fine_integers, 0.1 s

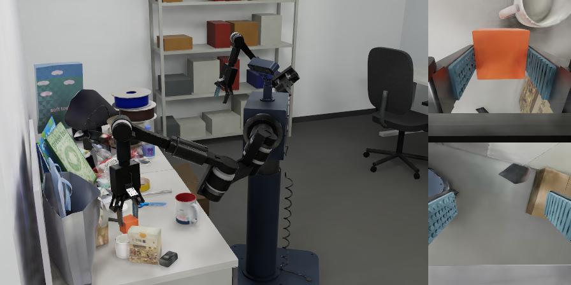R 351 -487 204, 29 1 -96, 64 -75 19, 84. L 460 718 90, 0 0 -100, 63 78 0, 49. Base. Head 50 37. Camera -107 2112 911, 17 -92 -34, -98 -19 0
35146,-48697,20409,28183,10764,4211,8440,46022,71824,9017,10422,29620,43,4932,0,0,0,8785,6544

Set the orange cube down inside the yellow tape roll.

35143,-48701,20411,28172,10766,4218,8440,45761,70395,9703,10498,29624,97,4529,-1,0,5,8771,6546
